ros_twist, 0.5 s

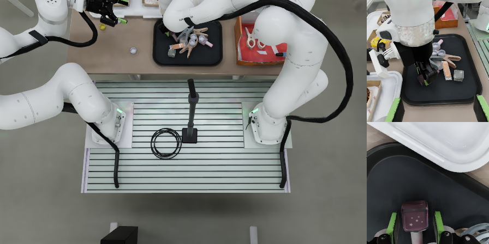R 392 78 25, 0 0 -100, 48 -88 0, 48. L 352 251 216, -2 -90 -44, -100 2 0, 88. Camera -315 8 1108, 22 1 -98, 1 -100 -1

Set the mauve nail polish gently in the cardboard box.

right_twist: {linear: {x: -0.001, y: 0.001, z: -0.013}, angular: {x: 0.00, y: 0.00, z: 0.00}}
right_gripper: {position: 0.048}
left_twist: {linear: {x: 0.000, y: 0.000, z: 0.000}, angular: {x: 0.00, y: 0.00, z: 0.00}}
left_gripper: {position: 0.088}
